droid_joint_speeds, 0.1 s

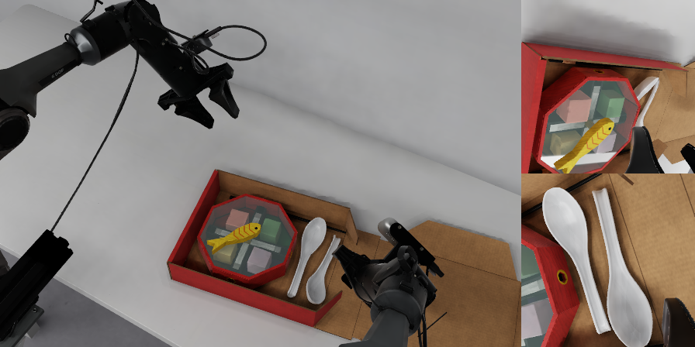R joints 0 78 -37 32 34 -9, 278 -229 96, 36 32 -88, -18 -90 -40, 21. L joints -13 106 -98 -33 71 -29, 393 88 226, 15 -56 -82, 33 -75 57, 46. Camera -201 -297 984, 54 28 -79, 46 -89 0

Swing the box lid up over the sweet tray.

[-0.82, -0.19, 0.27, 0.52, 0.17, -0.66, 0.80, -0.01, 0.19, -0.28, -0.31, -0.04, -0.33, 0.53]
